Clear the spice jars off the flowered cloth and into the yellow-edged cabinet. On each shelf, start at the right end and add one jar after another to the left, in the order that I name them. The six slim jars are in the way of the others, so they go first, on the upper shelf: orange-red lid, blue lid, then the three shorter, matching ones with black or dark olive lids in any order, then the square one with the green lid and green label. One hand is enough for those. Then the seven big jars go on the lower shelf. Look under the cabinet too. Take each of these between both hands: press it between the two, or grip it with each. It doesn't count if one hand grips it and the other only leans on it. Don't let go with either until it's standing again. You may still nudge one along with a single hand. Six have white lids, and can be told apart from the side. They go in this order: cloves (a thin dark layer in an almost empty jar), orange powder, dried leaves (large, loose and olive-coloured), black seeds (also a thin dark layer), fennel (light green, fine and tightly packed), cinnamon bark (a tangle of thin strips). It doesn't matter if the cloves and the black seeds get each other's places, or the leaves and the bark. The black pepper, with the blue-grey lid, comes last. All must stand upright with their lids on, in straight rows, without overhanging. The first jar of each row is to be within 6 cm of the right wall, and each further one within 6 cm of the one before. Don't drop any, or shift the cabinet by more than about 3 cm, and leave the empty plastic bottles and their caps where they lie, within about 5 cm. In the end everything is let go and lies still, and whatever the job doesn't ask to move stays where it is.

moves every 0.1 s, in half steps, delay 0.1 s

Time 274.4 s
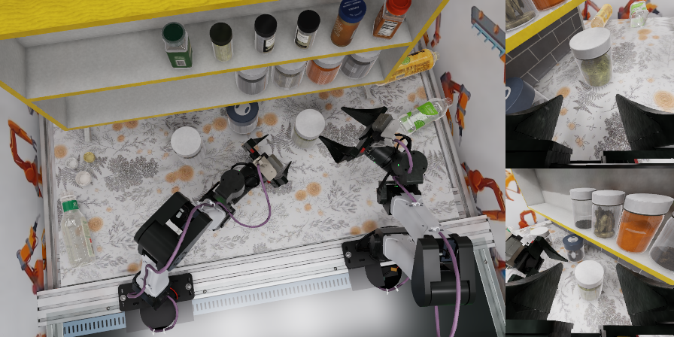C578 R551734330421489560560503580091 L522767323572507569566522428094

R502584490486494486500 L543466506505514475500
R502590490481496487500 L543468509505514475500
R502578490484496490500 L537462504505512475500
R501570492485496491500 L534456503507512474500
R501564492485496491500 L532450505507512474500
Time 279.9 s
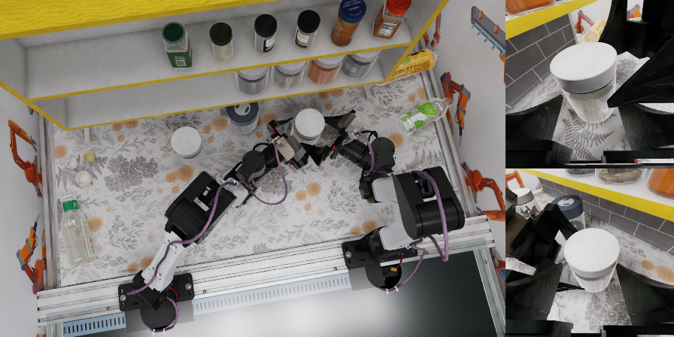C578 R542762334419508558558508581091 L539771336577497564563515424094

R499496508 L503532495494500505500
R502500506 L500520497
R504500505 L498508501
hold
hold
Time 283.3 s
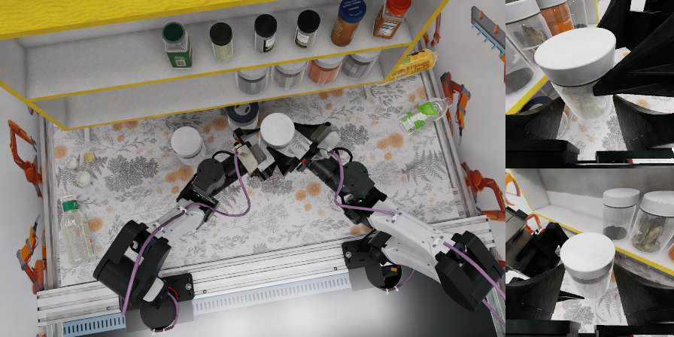C578 R516728321425493566566508575081 L514742320581501559558514420083

R418410492524502529490 L417414488510510487490
R418414492523500525490 L419418486511510488490
R414416490521500522490 L413420486513508487490
R411422490518498519490 L412424484512506490490
R410432491516496516490 L412436484511506491490
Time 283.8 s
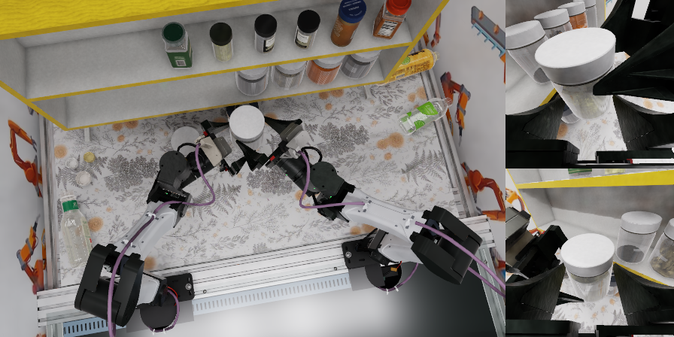C578 R499721322428486568568508573081 L497735321582500557557513419083

R411442493511494514490 L415446487509504492490
R418452492509494511490 L422454487508504494490
R438460491508494509490 L443462484506504495490
R448466491508494506490 L452468485506502495490
R452470492508492506490 L459474487507500496490
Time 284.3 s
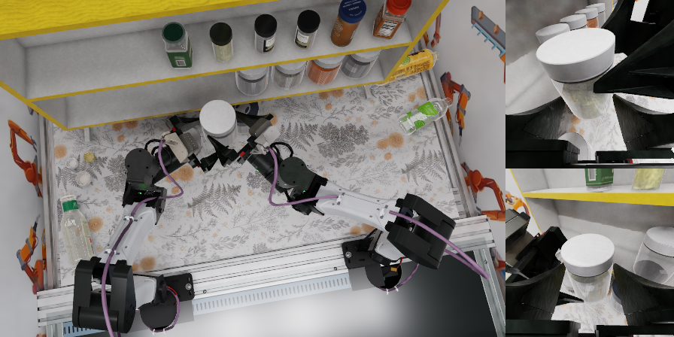C578 R484717323428484568567509573081 L482731322582498557557513419083

R454474494508492506490 L456476490507500496490
R458474493508492506490 L461476490509500498490
R464476494508492506490 L468478490509500498490
R468476493508494506490 L471478490509500498490
R471478493508494506490 L474478490509500498490
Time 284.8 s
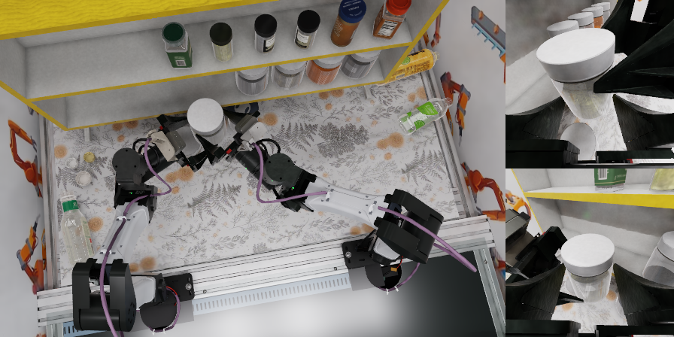C578 R478717324427485567566509574081 L475730323581498558558512419083

R471478493508494506490 L474480490509500498490
R471478493508494506490 L475480492509500498490
R474478493508494506490 L478480492509500498490
R481480492508494506490 L485482491510500500490
R486480493508494506490 L490482490510500500490
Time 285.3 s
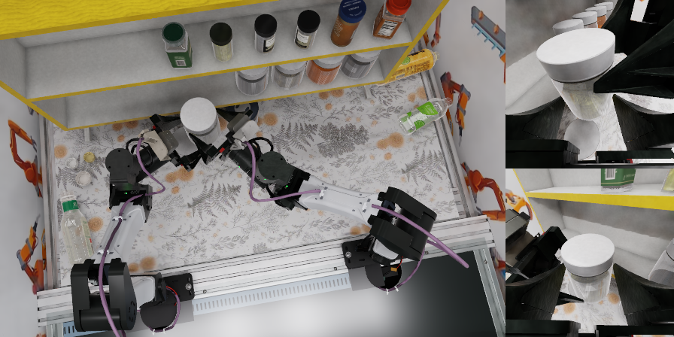C578 R474716324426486566566509575081 L472730323581498559559511420083

R488480492508494506490 L492482491510502500490
R488480492508494506490 L492482491510502500490
R488480492508494506490 L492482491510500500490
R489482493508496506490 L494484492508500501490
R492484494508496506490 L496484493507502499490
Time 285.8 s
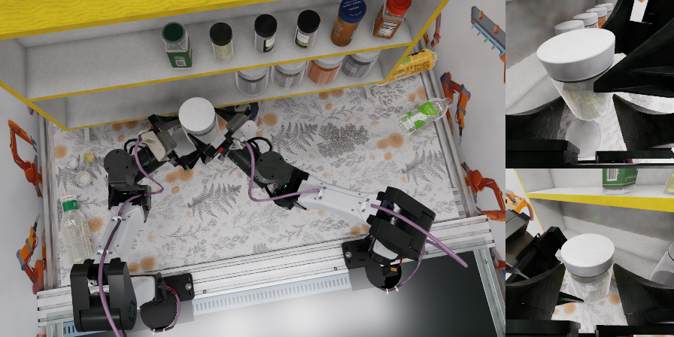C578 R473716324426485566565509575081 L471730323581497559559512420083

R495482494507496505490 L499484493506502501490
R498484494507498505490 L502486493
R499490496 L505490493
R500494497 L505496493
L506500495
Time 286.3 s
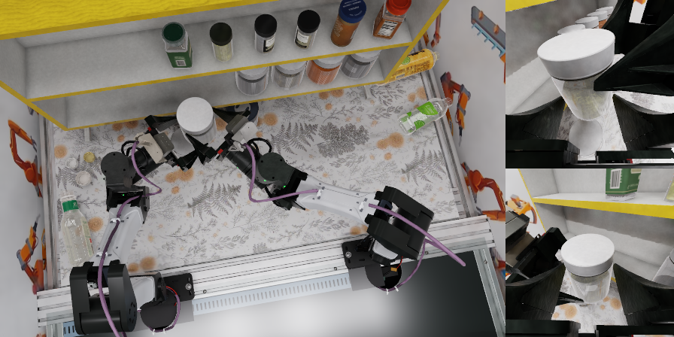C578 R473714323426481564564508576081 L470728323580495559559515421083

L507502496
L507504496
L505504496
L503504497
L502504499
L502504499
L502504499
L502504499
L502504499
L502504499
L502504499
L502504499
L502504499
R497506521 L498508520
R491508543 L494510543
R485514561 L491516564
R484516575 L488520580
R483516574 L488518577
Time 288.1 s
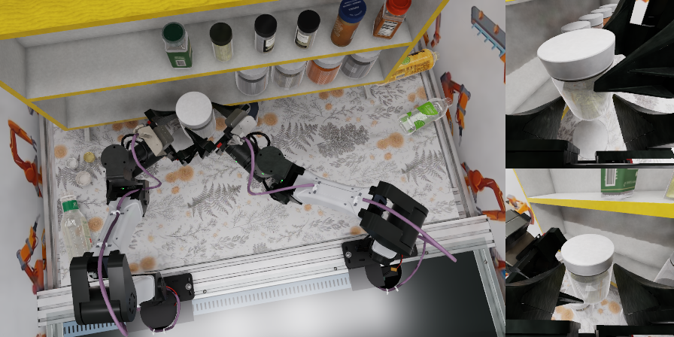C578 R472716329426481564564509576081 L469730328580497560560512421082

R483512568 L490514573508502501490
R488500549 L495502553511504501490
R489494543 L495496548513504500490
R490490539 L494490543513504500490
R489490540 L494492546513504500490
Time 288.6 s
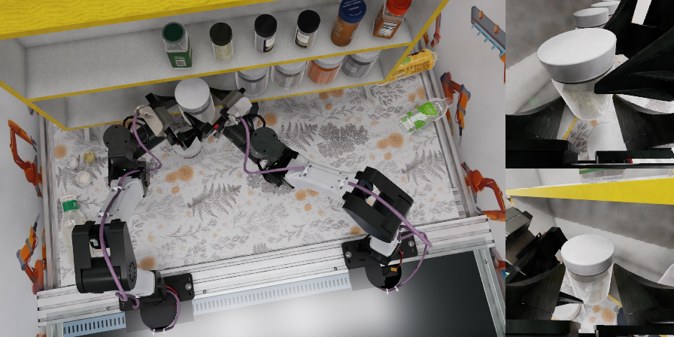C578 R470721339425483564564508576081 L467735339580498561560510421082

R491492536 L495494541511504501490
R492492528 L497494531511504501490
R492498519500498500490 L499500521510504502490
R494504515 L500506518508504504490
R496508514496498498490 L500512518508504504490
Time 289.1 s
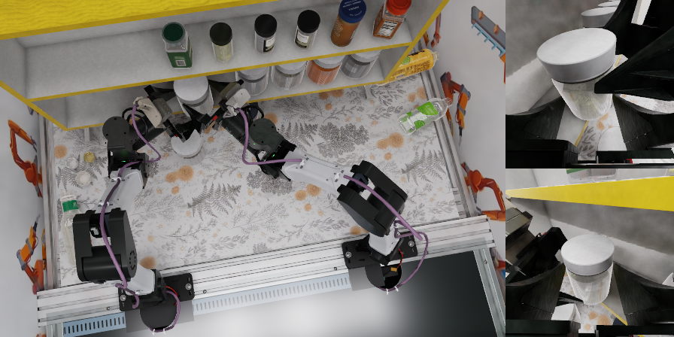C578 R469721344425482564564508577081 L466735343579498561561511421082

R494514515 L500516518507504505490
R493520514493498495490 L498522517505504506490
R495518512493498495490 L498522517504504505490
R495518512493500495490 L499520514504504505490
R493518511493500495490 L499520514504504505490
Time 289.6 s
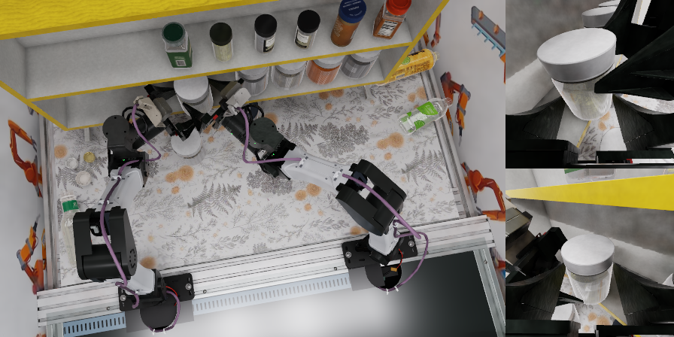C578 R469721345425481564564508577081 L466735344580497561560512421082

R493518511493500495490 L500520513504504505490
R493518511493498495490 L499522514504504505490
R493518511493500495490 L499520514504504505490
R495518507493498495490 L499520508
R496518501493498495490 L500520503
R497518500493498495490 L500520500
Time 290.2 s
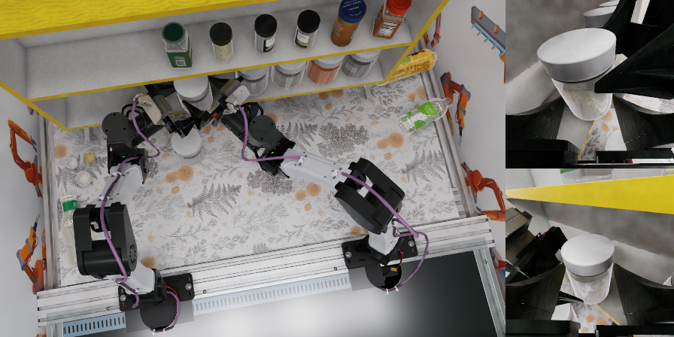C578 R469721346426481564564507576081 L466735346580497560559514421082

R497518500493498495490 L500520500
R496518498495498497490 L500520500
R496516498495498497490 L502520499
R499518498495500497490 L502520499
R499508498497500500490 L502504499499500498490
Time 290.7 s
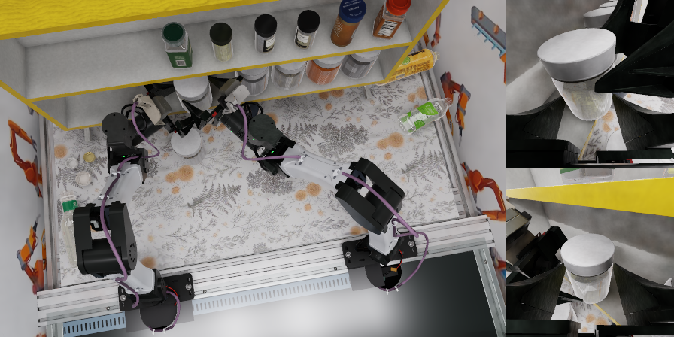C578 R469721346425481564564507577081 L466735346580496559559515421082

R499500498498500501490 L502486499500500497490
R499498498498500501514 L502486499500500497507
R499496498498500501511 L502486499
R514496483498500501509 L502486499
R539488475503506503500 L498486501
R561482458504508505500 L497486503
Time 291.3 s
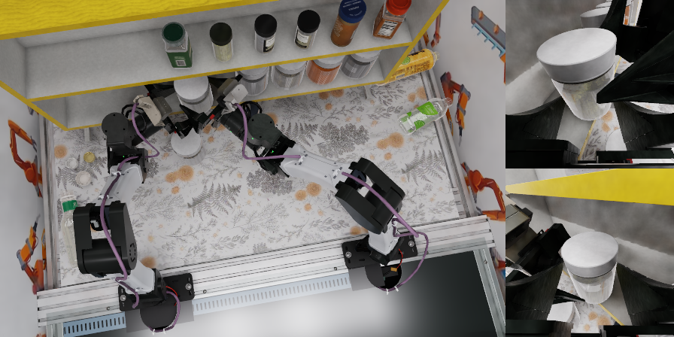C578 R468724345423484562561508579092 L466735345582496557557516419082

R577466439505508506500 L497486505499494496500
R570452440509508508500 L497486505498494494500
R569438436512508511500 L499486508498482494500
R572432436513510513500 L505486512499472496500
R574430445513512513500 L507486512500468497500
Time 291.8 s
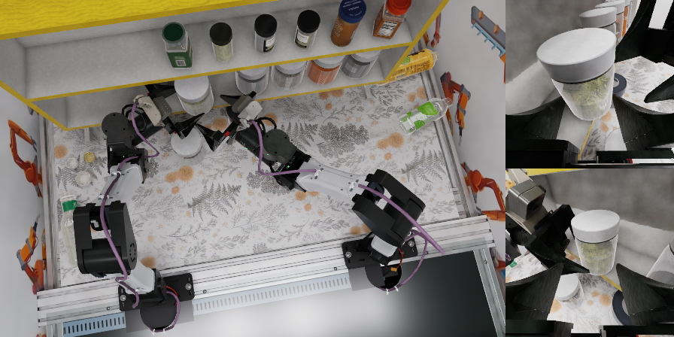C578 R477727334421490560560509580091 L467735345582496558558514420082

R557428466514514514500 L514490517503458497500
R542438489513516513500 L519492523504452499500
R534456503510518510500 L523494531504452499500
R534464506510518510500 L518496532503458500500
R534464506510518510500 L507496531503462500500
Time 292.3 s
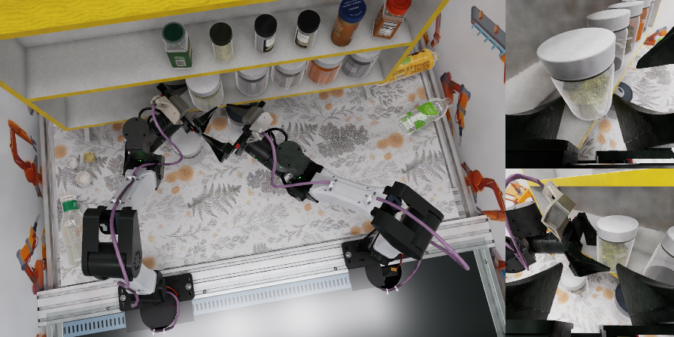C578 R480723327420487558557509581091 L474735348570495571571512431082

R534464506510518510500 L497498528504468502500
R529460507510516510500 L491498523503472503500
R523458509509514511500 L491500523503478503500
R518470509506510508500 L493500524503480503500
R511490507503506503500 L496502524503482503500
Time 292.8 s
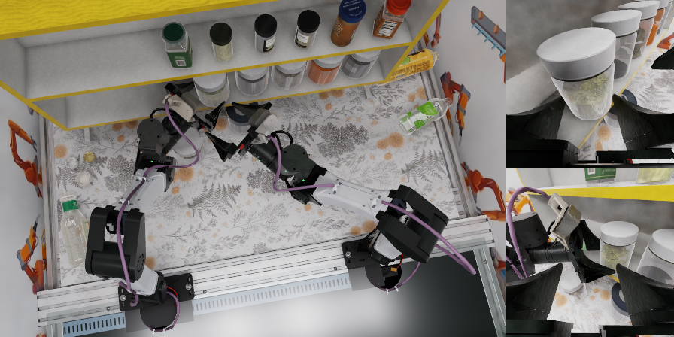C578 R484718328424482562562509578091 L477735351562495578578512438082

R504506505 L499502527503484503500
R500510503 L502504527503486503500
R498508501 L499504524503488503500
R497508500 L495504519503488503500
R497506500 L491504515503488503500
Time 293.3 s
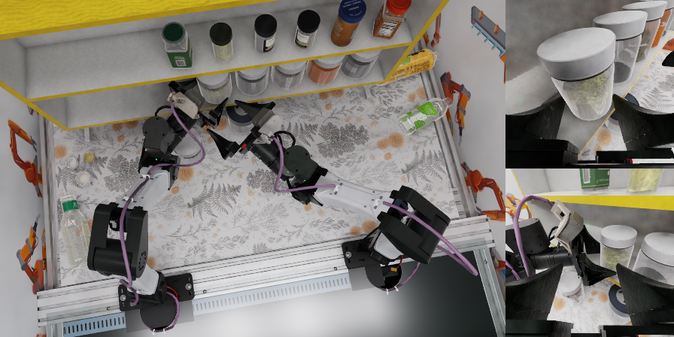C578 R485717328425480564563508577091 L478735353560495580580512441082

R497506500 L491504515503488503500
R497506500 L493504514503490503500
R497506500 L491504515503490503500
R497506500 L492504512503490503500
R497506500 L490504510503492503500
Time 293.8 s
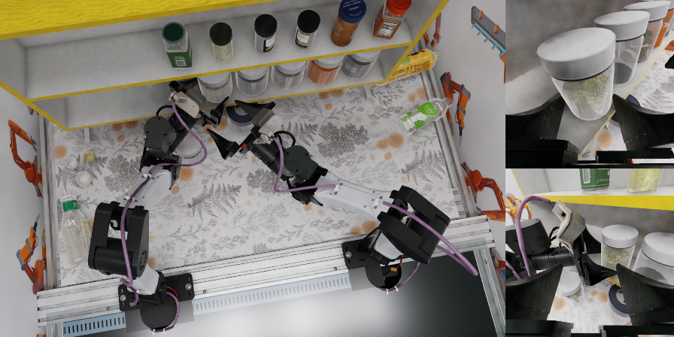C578 R485717328425480564563508577091 L478735354559495581581513442082

R497506500 L489504506500494503500
R497506500 L491504505
R497506500 L493506504
R497506500 L493506504
R498506501 L494506502
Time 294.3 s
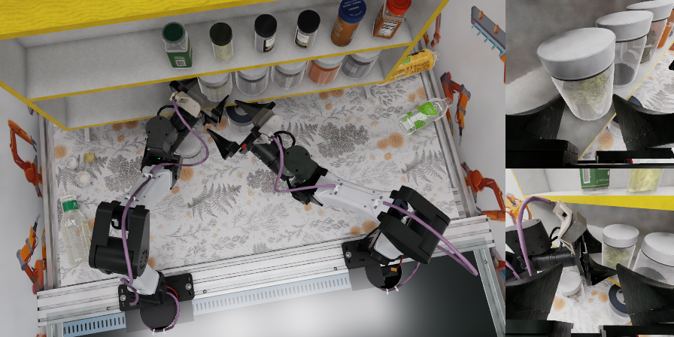C578 R485717328425480564563508577091 L478735355557494582582514444082

R498506501 L494506502
R498506501 L497506500
R498504501 L499506498
R498504501 L500506500
L500506500
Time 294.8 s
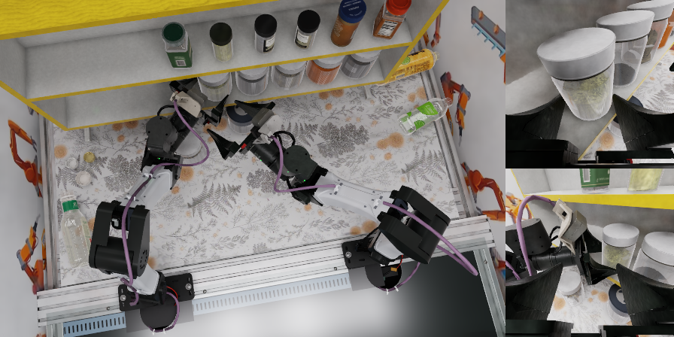C578 R485718328425481564563508577091 L478735355557494582582514444082

L500504500
L500504500
L499506498
L499506498
L499504498
L499504498
L499504498
L500498497500500500514
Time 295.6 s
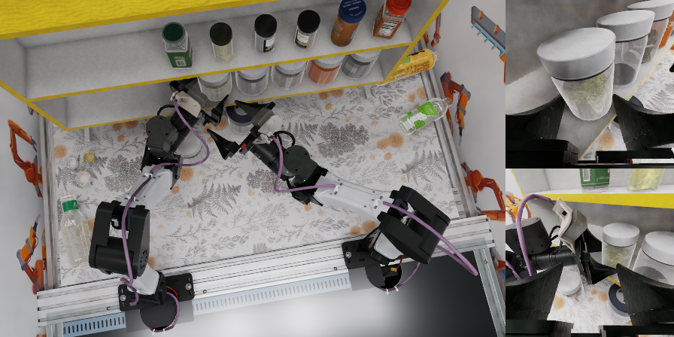C578 R485718328425481564563508577091 L478735355557494582582514444082

L501490494500500500512
L488484473500502497508
L481470451503504495500
R499496496 L466468430505504496500
R499492493 L457464419505506496500
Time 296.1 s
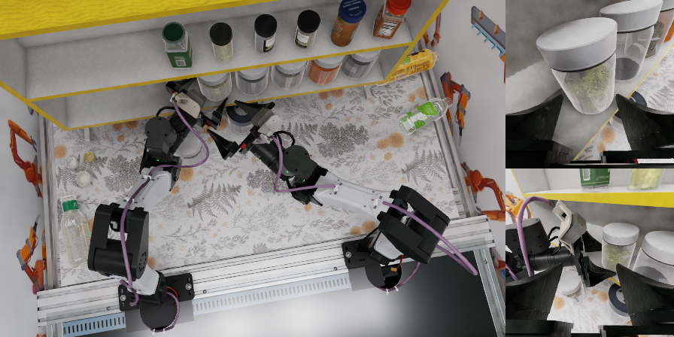C578 R485718328425481564563508577091 L475737353554498584583515447094

R502470475501498504500 L452460420507510496500
R506450457502496506500 L452456423512514495500
R509426438503492510500 L463446432517518496500
R517402432506492516500 L474440443522520498500
R522396433505494519500 L486436452524522498500
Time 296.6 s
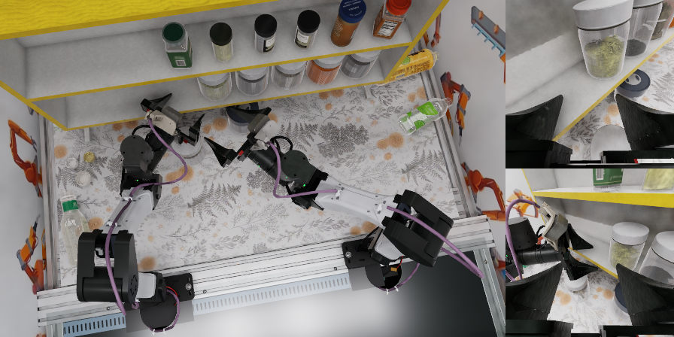C578 R483715322422482560560508580091 L460739343550502587586515451094

R518408431503496516500 L485436450526524500500
R513420430501496514500 L483432444528526500500
R511422431499496514500 L479426440531526500500
R500454453499500514500 L488426419533530502500
R490482475499504511500 L496428400531534503500
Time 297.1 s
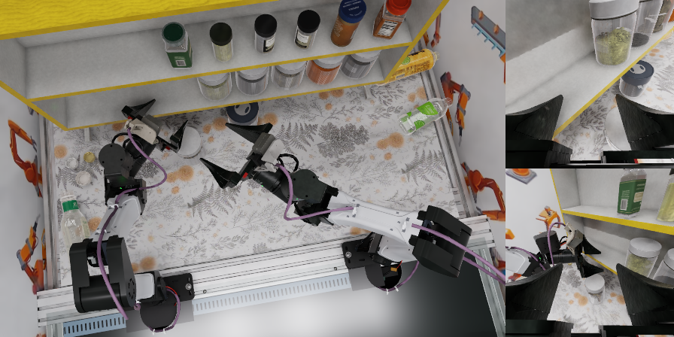C578 R482703308419476553552510585091 L450739338552500586584517449094

R480508488499508511500 L501432388528538503500
R483510498500508510500 L514434406525536502500
R485530507501510507500 L519454409520534502500
R491536515501512507500 L522476407513534503500
R490552519499514506500 L514492398507532502500
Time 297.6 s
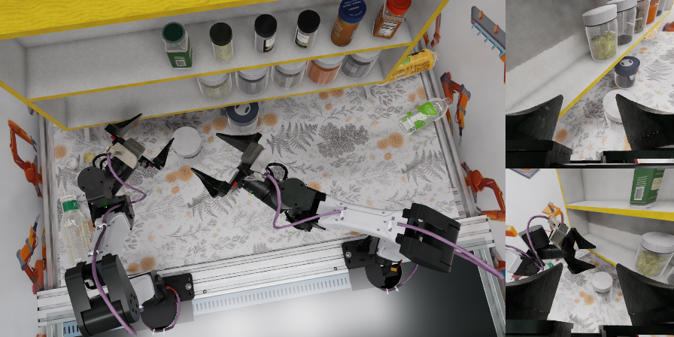C578 R477709305419476553552512585091 L444735325559495581579522443094

R494550515498512501500 L517484414510528502500
R500554516500512500500 L520498424508528504500
R505552519500514500500 L520518429505526503500
R505566522499514498500 L513536430501524504500
R508558519499514498500 L516530440501522504500
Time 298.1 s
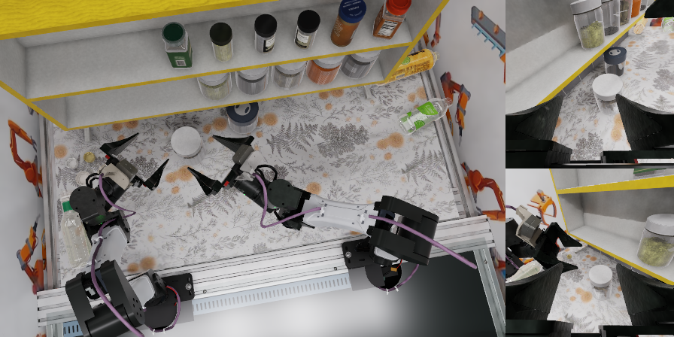C578 R473722308420481557556511582091 L441741314563497577576521438094

R510556518499514498500 L521542459500522503500
R511554520499514498500 L524552473499524506500
R511564522499514498500 L522572479497524505500
R511556520500512497500 L522550479502522506500
R508558519499512496500 L527544486505524506500
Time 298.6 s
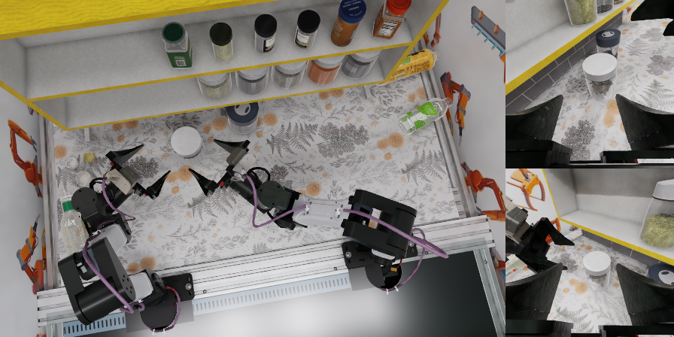C578 R472738310421488560559510580091 L440755312567503574573514433094

R504552517499510498500 L532538492507526505500
R501554517499510498500 L534540498507528505500
R501548517499508498500 L534526503508528504500
R500530518498508501500 L534506506514528504500
R498512517499508506500 L533496502515528503500
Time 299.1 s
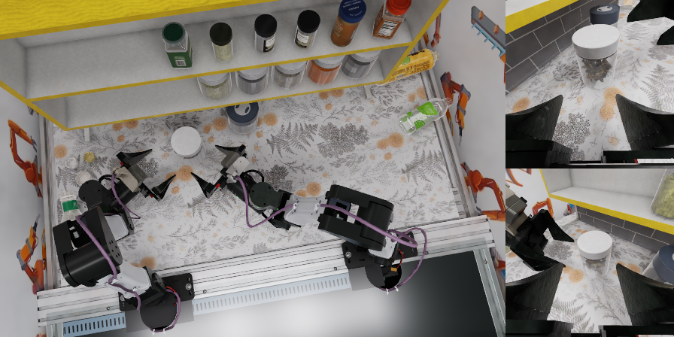C578 R471753311421497561561507579091 L442769313571509570570510429094

R497502518501508507500 L532492497514526501500
R497496518502508509500 L530488496514526501500
R497492518502508509500 L530484496513524500500
R500492518502508509500 L529484494513524500500
R500492518500508510500 L531484493510524500500
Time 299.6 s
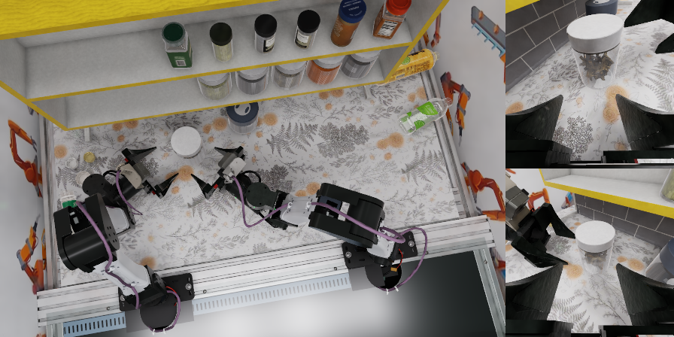C578 R470758311421500561561506579091 L443774315574509567566511426094

R498494520500508510500 L529486492510524500500
R498490517500508510500 L529484492509524498500
R500484516500508510500 L528486487506522495500
R501480514500506510500 L527484483503520495500
R501478514502506512500 L527480483506518495500
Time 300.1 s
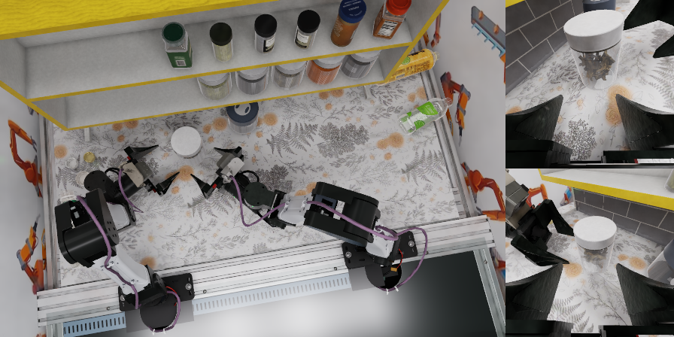C578 R469761312421501562562506579091 L444775316575509565564513424094

R501478514502506512500 L526476484507518496500
R501478514502506512500 L526476484507518496500
R503480513500506510500 L523478484505516496500
R502488509499506506500 L515482487505512496500
R502494506 L510486490503508497500
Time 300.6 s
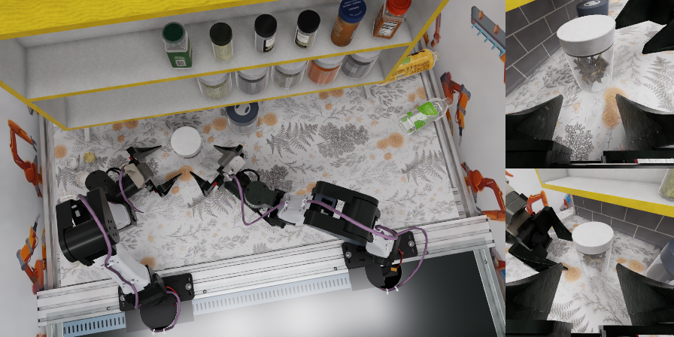C578 R469759313422498563563507578091 L446774315579507561560514421094

L505490493
L502496496
hold
hold
hold
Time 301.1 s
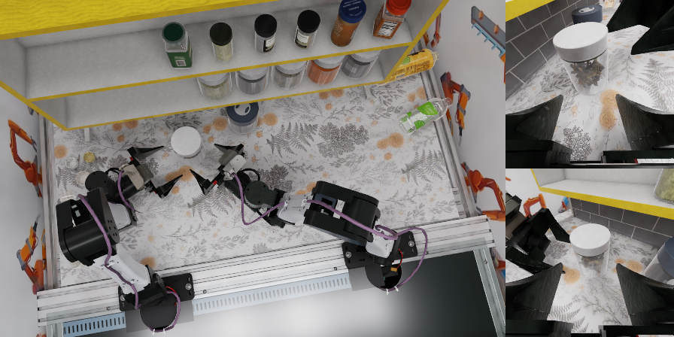C578 R470758314424497564564508576091 L447772314581505558557514419094

R486506509 L513504510
R472512520 L526510520
R475514520 L525510521
R480524519 L519518526498494501500
R481528515498496494500 L510524531497490500500
R482526510498496494500 L506524529497490500500
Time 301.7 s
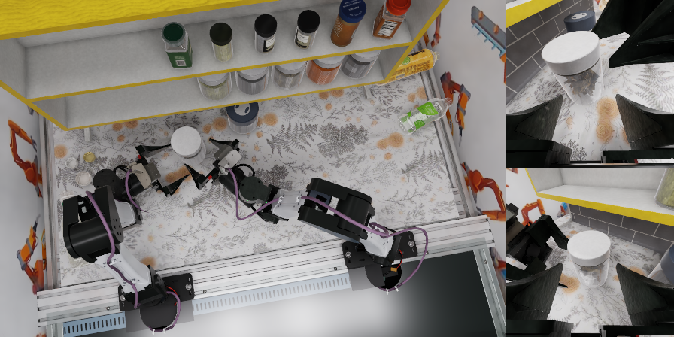C578 R466758318425494566565509575091 L453772315583505555554515417094

R484526506499496493500 L501520530497490500500
R487524503498494491500 L500512531498490501500
R483522504498494491500 L500512531498490501500
R484522506498494491500 L504514530498490501500
R483526504498494491500 L503516529497490500500
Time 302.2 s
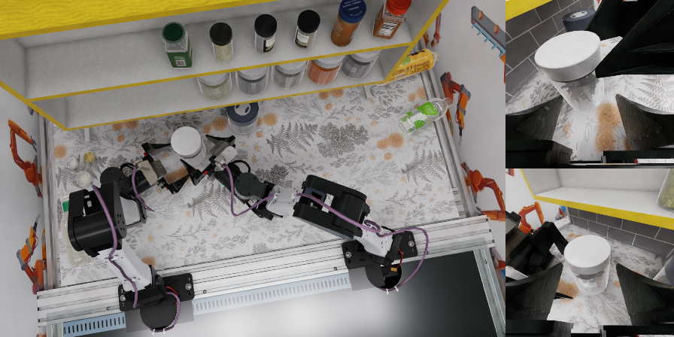C578 R463757321426493567566510575091 L456773317583505556554515417094

R483530504497494490500 L503516529497492500500
R481532502497492490500 L506516529497492500500
R481530502497492490500 L506516529497494500500
R486528499497492490500 L502516524497494500500
R491528495497492490500 L498516520497494500500
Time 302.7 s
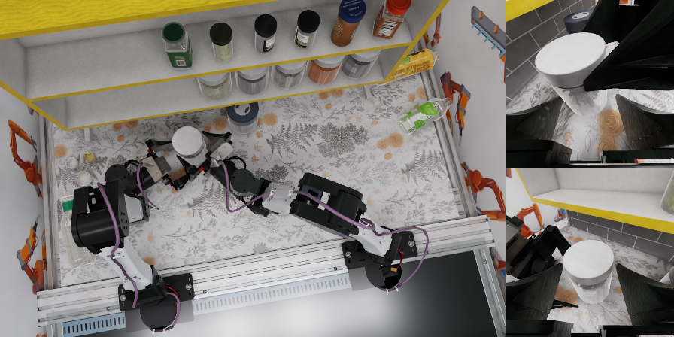C578 R461758323426492567566510574091 L458773320583505556555515418094

R494528492497492490500 L494516518497492500500
R494528492497492490500 L493516516497492500500
R494526492497492490500 L493516516497492500500
R494526492497492490500 L494516515497494500500
R495522494498494491500 L496512514498494501500
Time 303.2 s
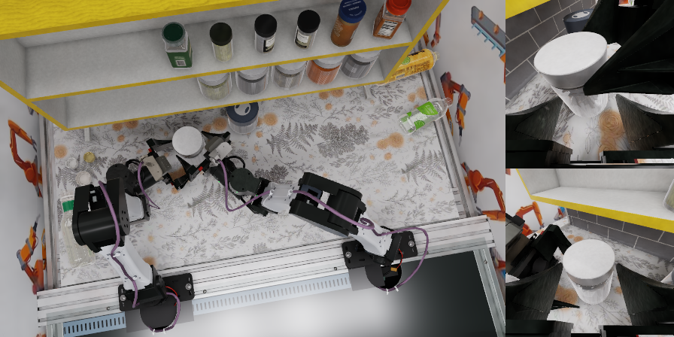C578 R460759323425494566566510575091 L458774320582505556555514418094

R496516495498496494500 L496506511
R497508497 L495502507
L497502503
hold
hold
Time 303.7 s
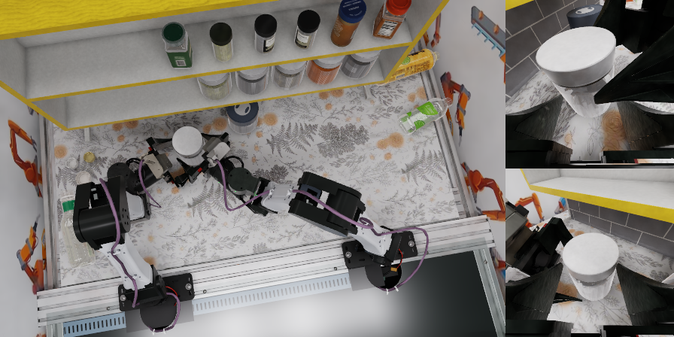C578 R460762322424497565564508576091 L458775322581505558557514419094

hold
R503498500 L503502500
R507498502 L507500502
R507498502 L507500502
R506498501 L504500502
R506498501
R506498501
